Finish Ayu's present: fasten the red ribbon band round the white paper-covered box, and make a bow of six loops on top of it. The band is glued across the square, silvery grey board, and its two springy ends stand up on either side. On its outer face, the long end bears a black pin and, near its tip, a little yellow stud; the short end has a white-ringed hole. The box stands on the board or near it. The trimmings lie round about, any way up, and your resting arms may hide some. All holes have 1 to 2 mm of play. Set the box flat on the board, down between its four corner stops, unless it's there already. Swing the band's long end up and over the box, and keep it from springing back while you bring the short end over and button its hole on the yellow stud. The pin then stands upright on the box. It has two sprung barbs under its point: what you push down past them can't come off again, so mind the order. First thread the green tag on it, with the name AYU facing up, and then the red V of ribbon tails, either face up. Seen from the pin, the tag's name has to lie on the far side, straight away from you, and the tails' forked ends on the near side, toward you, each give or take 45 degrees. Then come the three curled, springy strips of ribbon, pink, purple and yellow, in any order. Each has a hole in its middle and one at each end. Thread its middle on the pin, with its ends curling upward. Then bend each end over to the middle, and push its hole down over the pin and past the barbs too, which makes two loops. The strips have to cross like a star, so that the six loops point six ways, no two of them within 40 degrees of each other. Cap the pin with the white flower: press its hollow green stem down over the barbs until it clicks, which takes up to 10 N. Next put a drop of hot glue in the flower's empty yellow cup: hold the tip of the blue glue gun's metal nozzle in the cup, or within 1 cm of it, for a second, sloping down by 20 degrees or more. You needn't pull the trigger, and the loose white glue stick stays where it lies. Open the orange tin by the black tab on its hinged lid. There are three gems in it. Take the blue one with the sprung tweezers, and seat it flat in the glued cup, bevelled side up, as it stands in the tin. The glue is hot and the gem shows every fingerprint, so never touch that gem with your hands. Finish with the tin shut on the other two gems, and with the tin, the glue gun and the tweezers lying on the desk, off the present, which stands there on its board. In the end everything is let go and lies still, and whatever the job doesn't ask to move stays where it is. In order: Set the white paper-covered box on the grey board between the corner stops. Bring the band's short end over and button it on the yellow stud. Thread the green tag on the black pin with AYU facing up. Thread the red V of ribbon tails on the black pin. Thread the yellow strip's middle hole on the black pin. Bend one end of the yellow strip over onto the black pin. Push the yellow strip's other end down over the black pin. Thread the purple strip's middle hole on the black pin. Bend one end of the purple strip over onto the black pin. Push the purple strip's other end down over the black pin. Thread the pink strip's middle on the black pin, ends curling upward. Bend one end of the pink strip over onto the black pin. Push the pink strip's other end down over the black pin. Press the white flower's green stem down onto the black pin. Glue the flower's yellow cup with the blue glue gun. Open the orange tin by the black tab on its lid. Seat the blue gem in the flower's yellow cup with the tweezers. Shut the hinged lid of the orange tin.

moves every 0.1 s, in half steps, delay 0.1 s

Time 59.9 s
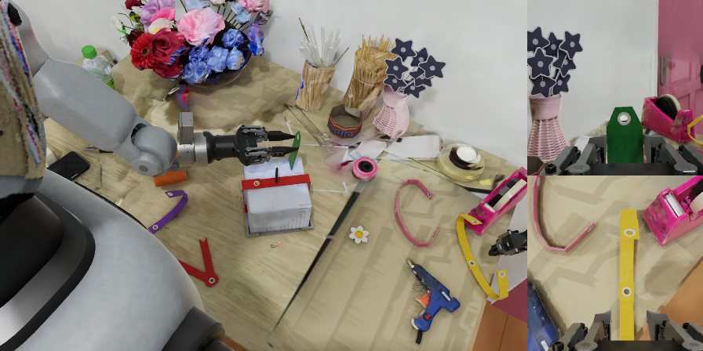C554 R613689335497597524599500513032e582572246 L515671391599508513513500401034e380596392

L489504497
L488504495
L490504494
L492504493
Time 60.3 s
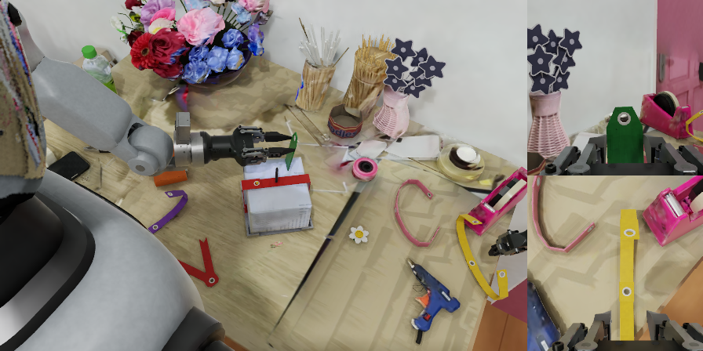C554 R613689335497597524599500513032e582572246 L513672391599509513513501401034e378596392

L492504493
L488504495499500503500
L488504495
L493502495
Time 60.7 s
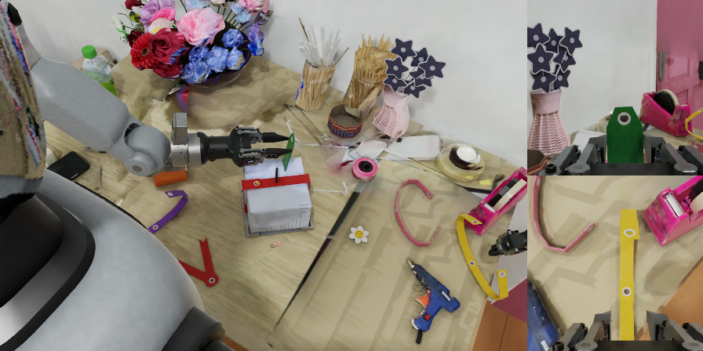C554 R613689335497597524599500513032e582572246 L512672391599510513513501401034e377595392

L492504493498502504500
L490506494498500505500
L489504497499500507500
L489504493499502507500
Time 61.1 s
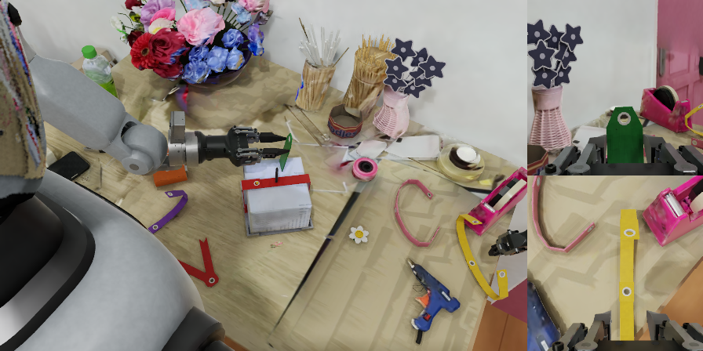C554 R613689335497597524599500513032e582572246 L511672391598512513513500401034e376594391

L491502496
L492506493498500504500
L490506494497500506500
L490506494498500508500
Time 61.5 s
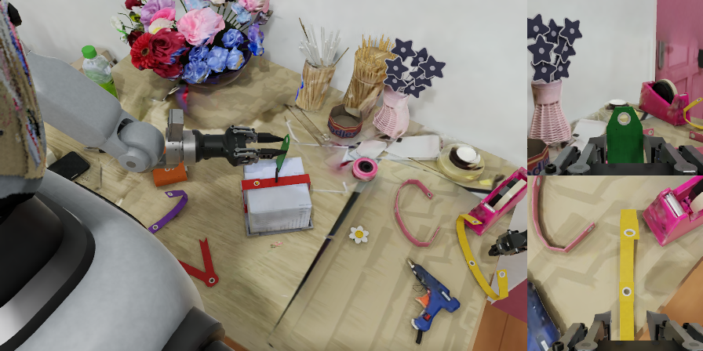C554 R613689335497597524599500513032e582572246 L509673391598516513513500401034e374592391

L490504494499500507500
L492504493
L491506496499500507500
L489508497499500510500
